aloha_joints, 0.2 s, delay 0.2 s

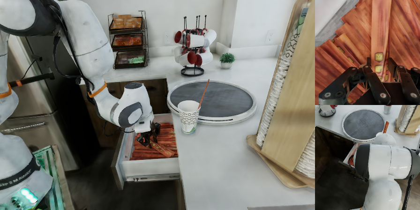R joints -25 28 12 -140 -31 176 97, 499 -54 -118, 16 2 -99, 98 14 16, 38. Camera 197 -593 459, 47 73 -50, 81 -58 -7
[-0.441, 0.480, 0.209, -2.447, -0.541, 3.080, 1.695, 0.43]

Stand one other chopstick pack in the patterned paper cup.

[-0.440, 0.478, 0.208, -2.446, -0.539, 3.081, 1.691, 0.43]
